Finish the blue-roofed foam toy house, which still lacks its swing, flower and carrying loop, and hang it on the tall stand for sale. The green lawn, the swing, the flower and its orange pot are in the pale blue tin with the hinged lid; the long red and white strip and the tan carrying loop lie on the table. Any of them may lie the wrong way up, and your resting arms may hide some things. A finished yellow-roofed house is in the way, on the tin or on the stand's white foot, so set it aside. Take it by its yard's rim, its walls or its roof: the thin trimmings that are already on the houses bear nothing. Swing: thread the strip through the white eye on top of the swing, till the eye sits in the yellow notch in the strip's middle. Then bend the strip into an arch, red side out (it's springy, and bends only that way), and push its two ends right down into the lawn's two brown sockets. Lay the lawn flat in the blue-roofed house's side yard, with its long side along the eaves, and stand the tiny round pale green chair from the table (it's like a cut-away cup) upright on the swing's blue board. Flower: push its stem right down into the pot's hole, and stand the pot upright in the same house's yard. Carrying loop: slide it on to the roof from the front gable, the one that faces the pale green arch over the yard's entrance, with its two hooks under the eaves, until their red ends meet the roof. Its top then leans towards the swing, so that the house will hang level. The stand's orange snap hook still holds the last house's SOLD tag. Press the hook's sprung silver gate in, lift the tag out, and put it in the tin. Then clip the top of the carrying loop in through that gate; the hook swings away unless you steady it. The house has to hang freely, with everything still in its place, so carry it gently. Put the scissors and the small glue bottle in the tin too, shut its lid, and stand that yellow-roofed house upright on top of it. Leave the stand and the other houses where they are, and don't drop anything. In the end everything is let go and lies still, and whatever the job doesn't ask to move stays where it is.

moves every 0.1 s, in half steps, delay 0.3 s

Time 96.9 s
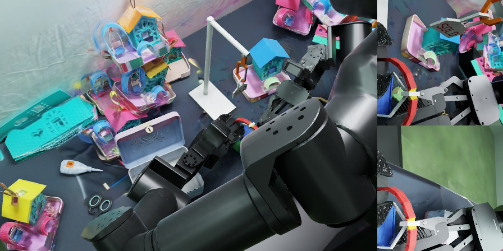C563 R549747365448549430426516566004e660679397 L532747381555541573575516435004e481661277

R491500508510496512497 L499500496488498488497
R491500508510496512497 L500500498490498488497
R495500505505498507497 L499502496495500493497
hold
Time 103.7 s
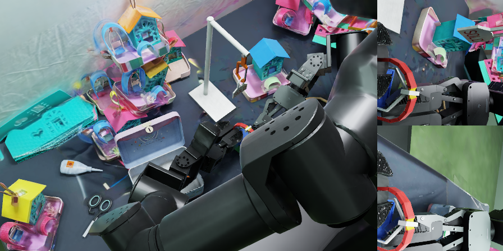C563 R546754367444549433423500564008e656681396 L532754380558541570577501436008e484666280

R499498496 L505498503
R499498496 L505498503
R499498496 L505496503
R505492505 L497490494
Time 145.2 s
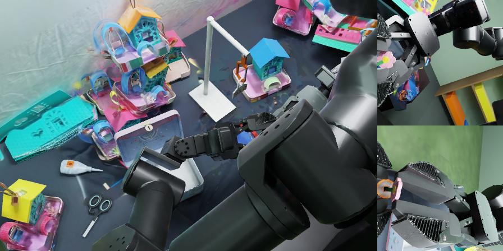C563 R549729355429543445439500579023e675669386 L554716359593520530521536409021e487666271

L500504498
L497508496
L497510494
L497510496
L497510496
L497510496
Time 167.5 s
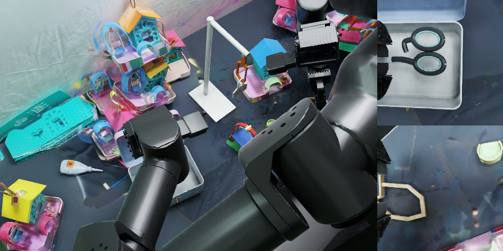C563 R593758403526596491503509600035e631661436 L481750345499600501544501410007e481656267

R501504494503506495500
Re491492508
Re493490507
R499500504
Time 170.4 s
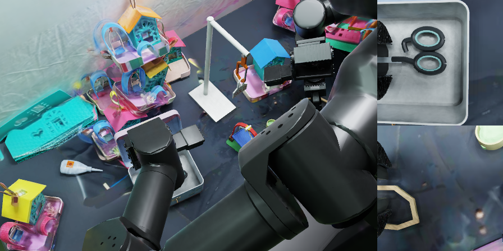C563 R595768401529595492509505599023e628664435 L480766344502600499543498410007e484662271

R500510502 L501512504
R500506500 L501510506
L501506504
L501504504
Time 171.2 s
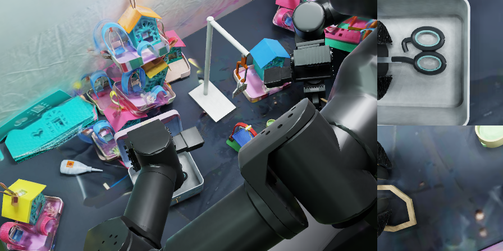C563 R595770402529595492509505599020e627664435 L481769344503600499542498409008e484663272

L501502504
L501504504
L501504504
L501504504
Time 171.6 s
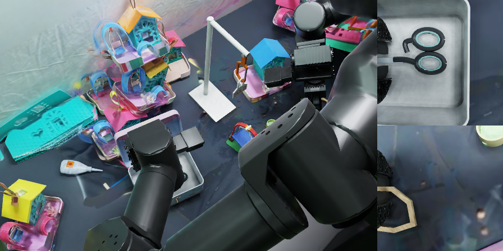C563 R596770402529595493509505599005e628664435 L481769344503600499543498410015e484663272

L501504504
L501504504
hold
hold
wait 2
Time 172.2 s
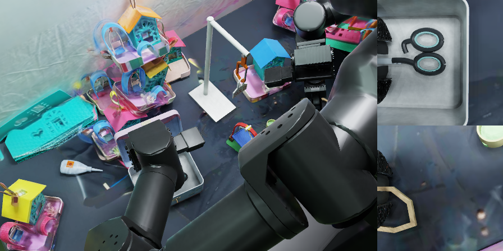C563 R596770402529595493509505599005e628663435 L481769344502600499543498410015e484663272

R500480500 L500462500
R500458500 L498424500
R494456503503502504496 L491412497500502500500
R490462504505504507496 L489418494
R492474501505502505496 L492442489
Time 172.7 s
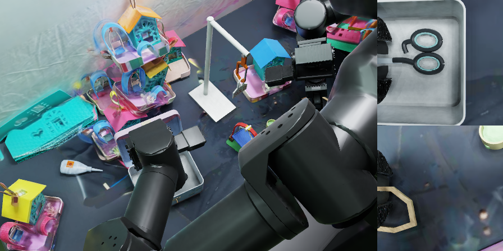C563 R596767401529595492509505599005e629663435 L481765344502600500542499409015e484661271

R484480503510506512496 L477458476500506500521
R479480506518512519496 L464464458500510500521
R486482500515510516496 L461470462500506502516
R487488496513508514496 L457478465503508504507
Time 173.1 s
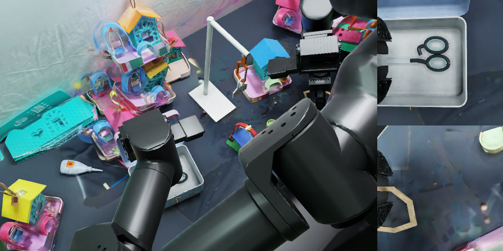C563 R594760403524597497513500599005e634659437 L479751342503600501539499408019e481653265

R484490501515510516496 L452482460505514503500
R486490500515510516496 L445484451503512504500
R484490499515510518496 L439492464503516504500
R482490501517512517496 L429498476503520504500
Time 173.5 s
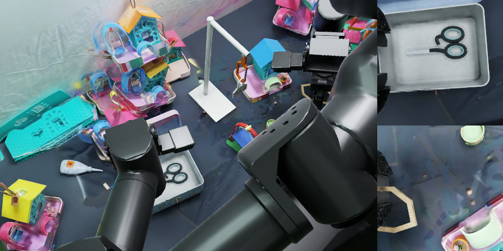C563 R591757404514599506520491598005e640657437 L472747335502600502533501406035e480645259

R487490498513510514496 L432498485503516506500
R487490498513508514496 L431500498505518505500
R486490502515510516496 L429506510505522505500
R487492498515510516496 L423508514505520507500e496528521
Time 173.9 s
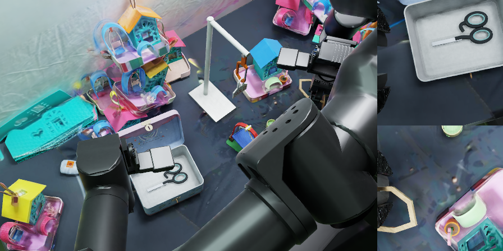C563 R587755405503598517529482594005e645657435 L461746329500600504521504402035e479638256

R491492497515510516496 L432512526507520505500e495538531
R491490497517510517496 L435518534505520503500
R493492497515508514496 L445516534505518503500
R497492494513506514496 L454514549505514505500
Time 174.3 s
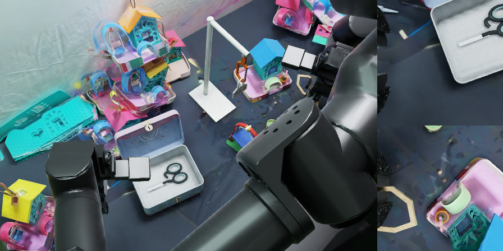C563 R584753407493595529538475589005e649657433 L447748330498600507505507400035e478641259

R492490499517506515496 L461520556505512503500
R497492496515506514496 L471522564505512503500
R497494494515506514496 L466522561503512504500
R498492498517506513496 L469522564502512502500
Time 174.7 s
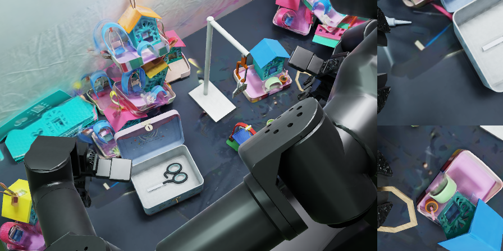C563 R582751408485589542547469583005e652659430 L437752337497599510493510401035e477649269

R499492496517506513496 L469522568504512501500
R498490500521506517496 L481510542502506502500
R498490500526508520496 L490500514
R496488501528510519496e552542405 L496498499
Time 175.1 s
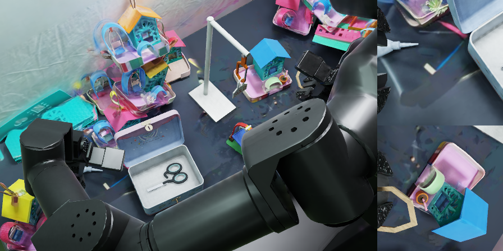C563 R580748409477581554554464576006e654663425 L432758349496599513483512402035e475654283

R499490504527510518496
R488486510529510517496
R480486514529508517496e511536423
R472484515529508515496
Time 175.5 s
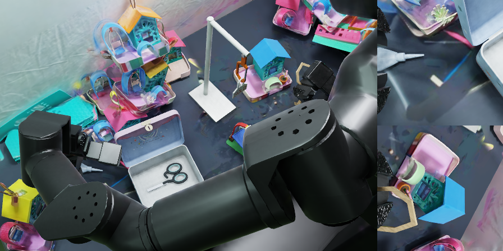C563 R577744411469564570563459566005e660669413 L430759353496599514482513402035e475655289

R469484518530508511496
R455480524532506511496e475538439
R460484525528506509496
R473492521519504505496
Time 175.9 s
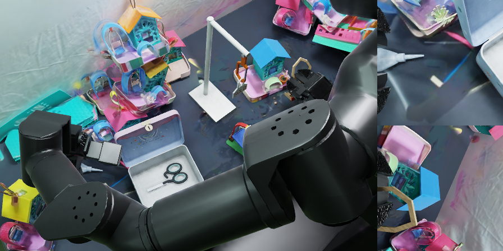C563 R570738414466540585573455551006e661677399 L430759353496599513482513402035e475655289

R475496521515502503496e488516464
R476496523511502504496e492514457
R487504519508504501496
R494502513506502499496
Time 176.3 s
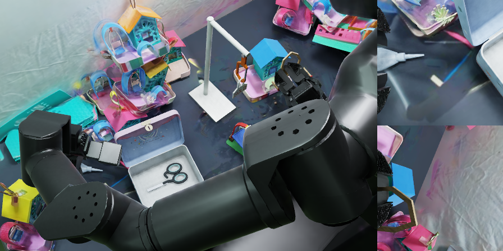C563 R562735419465524591577452542005e656682391 L430759353496599513482512402035e475655289

R494504511e505502469
R494504513e507502460
R504510513
R502506512
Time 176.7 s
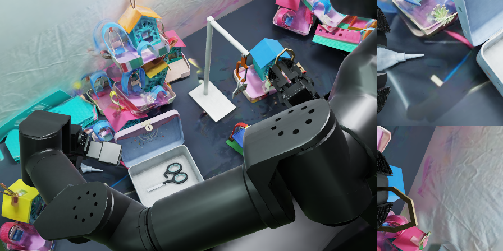C563 R560735421466520592578451539005e655684387 L430759353496599513482512402035e475655289

R498504511e503502469
R495506509e503502461
R504510510
R504506510
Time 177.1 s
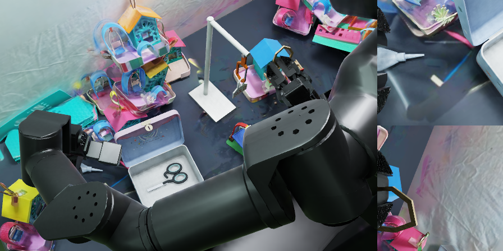C563 R559736423466520592578451539005e656684382 L430759353496599513482512402035e475655289

R501504504
Re501500484
Re501500484
R504504499
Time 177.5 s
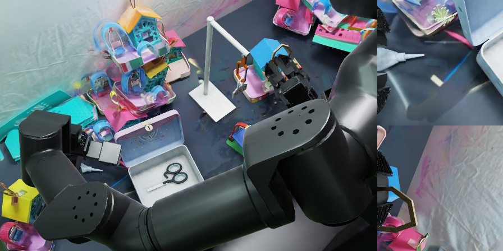C563 R559736425467520592578451539005e656684378 L430759353496599513482512402035e475655289

hold
hold
hold
hold
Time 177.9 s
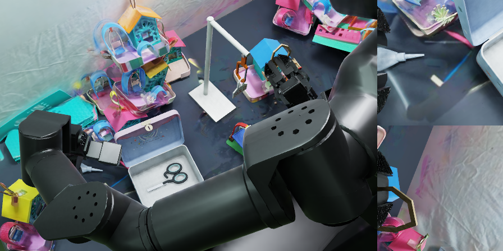C563 R559737425467520592578451539006e656684376 L430759353496599513482512402035e475655290

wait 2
L500512502500500502492
L501524506500498502492
L506534509502498500494
L506534509
L503522506
L503516508
L501516508
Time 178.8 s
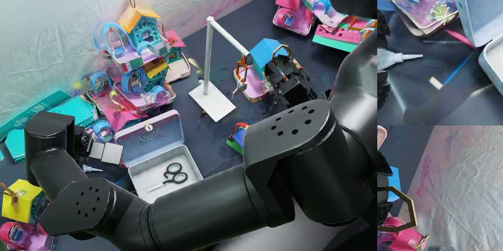C563 R559737425467520592578450539006e656684376 L430763354495599513483512402029e476657292

L503518508
L503514506
L503510506
L503508506
